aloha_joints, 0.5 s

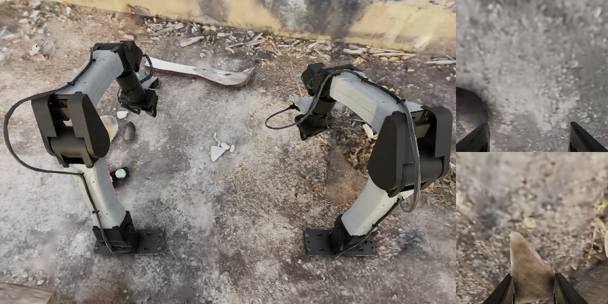R joints 12 105 81 -69 0 -13, 320 -243 89, -3 -1 -100, 43 -90 -1, 29. L joints -1 120 105 -74 0 11, 410 301 101, 2 1 -100, -22 -98 -1, 56. Camera -70 0 733, 46 2 -89, 1 -100 -2
[-0.024, 2.097, 1.839, -1.293, -0.006, 0.196, 0.57, 0.207, 1.825, 1.419, -1.197, -0.002, -0.234, 0.30]

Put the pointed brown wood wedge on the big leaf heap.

[-0.195, 2.002, 1.730, -1.271, -0.019, 0.181, 0.57, -0.058, 1.711, 1.335, -1.200, 0.007, -0.444, 0.22]
